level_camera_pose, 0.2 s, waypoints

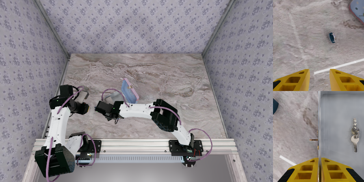R -159 892 364, -24 88 41, 87 0 50, 2. L -321 826 364, 11 93 34, 96 -1 -28, 25. Camera 945, 0 86 50, 100 0 0
R460723341476588541587500550002 L420706341511593534596499472025

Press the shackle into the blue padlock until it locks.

R461723342484588545593499536000 L421708342508595530597499477026
